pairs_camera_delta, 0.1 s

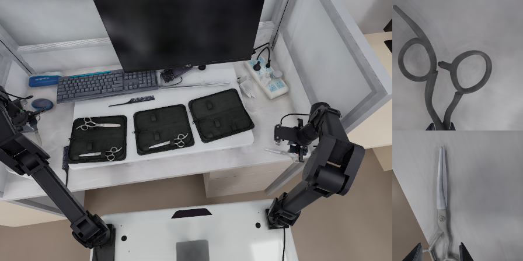R 367 66 929, -16 43 89, 20 -87 46, 31. L -649 -6 954, -3 41 91, 84 -49 24, 11. Camera 917, -1 -46 -89

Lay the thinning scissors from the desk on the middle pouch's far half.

R: rotation rx=+0.0 ry=+0.1 rz=-0.1 grip=-1 | L: position x=-2 y=-8 z=-17 rotation rx=+1.5 ry=-1.5 rz=+0.7 grip=-11
